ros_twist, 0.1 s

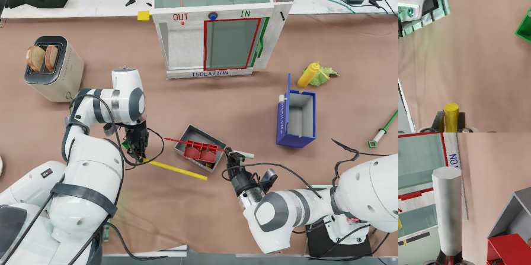R 168 -60 200, 88 31 -36, -42 13 -90, 6. L 161 264 152, -58 1 -82, 80 -20 -57, 13. Camera -50 34 1037, 33 1 -94, -1 -100 -1

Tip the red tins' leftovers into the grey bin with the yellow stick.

right_twist: {linear: {x: 0.000, y: 0.000, z: 0.000}, angular: {x: 0.00, y: 0.00, z: 0.00}}
right_gripper: {position: 0.000}
left_twist: {linear: {x: 0.004, y: -0.002, z: -0.001}, angular: {x: 0.00, y: 0.00, z: 0.00}}
left_gripper: {position: 0.000}
